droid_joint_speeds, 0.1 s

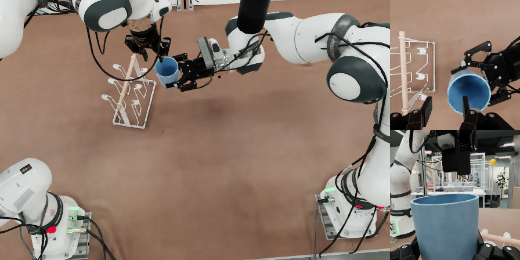R joints 32 32 8 -109 110 112 -145, 412 102 254, -20 98 -2, 98 20 -1, 72. L joints 38 24 -92 -108 24 109 -48, 423 128 353, 2 -6 -100, -22 -97 6, 48. Camera -184 28 1153, 39 -2 -92, -7 -100 -1

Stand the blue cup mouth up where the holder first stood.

[0.00, 0.00, 0.00, 0.00, 0.00, 0.00, 0.00, 0.64, 0.02, 0.05, 0.04, -0.18, 0.05, 0.21, 0.01, 0.46]
